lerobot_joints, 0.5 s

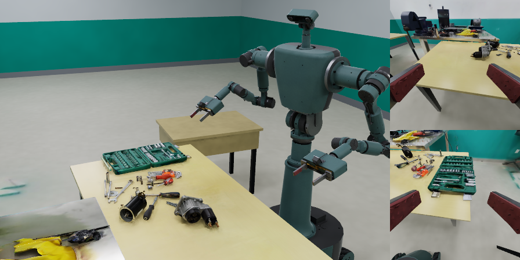R joints 81 -85 71 132 -20 -62 -157, 439 -420 177, 85 -1 -53, -3 -100 -3, 86. L joints -62 -92 107 -139 29 33 -18, 515 417 180, 96 -1 -26, -1 -100 0, 86. Base. Camera 1617 1297 862, -53 -78 -34, -83 56 0
{"right_j1.pos": 81.4, "right_j2.pos": -85.0, "right_j3.pos": 70.7, "right_j4.pos": 132.0, "right_j5.pos": -19.7, "right_j6.pos": -61.9, "right_j7.pos": -157.2, "right_grip.pos": 100, "left_j1.pos": -61.9, "left_j2.pos": -91.7, "left_j3.pos": 107.2, "left_j4.pos": -138.9, "left_j5.pos": 29.0, "left_j6.pos": 33.0, "left_j7.pos": -17.6, "left_grip.pos": 100, "forward.pos": 0.0, "left.pos": 0.0, "turn_left.pos": 0.0}

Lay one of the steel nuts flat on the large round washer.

{"right_j1.pos": 81.4, "right_j2.pos": -85.0, "right_j3.pos": 70.7, "right_j4.pos": 132.0, "right_j5.pos": -19.7, "right_j6.pos": -61.9, "right_j7.pos": -157.2, "right_grip.pos": 100, "left_j1.pos": -61.9, "left_j2.pos": -91.7, "left_j3.pos": 107.2, "left_j4.pos": -138.9, "left_j5.pos": 29.0, "left_j6.pos": 33.0, "left_j7.pos": -17.6, "left_grip.pos": 100, "forward.pos": 25.8, "left.pos": 2.7, "turn_left.pos": 2.4}
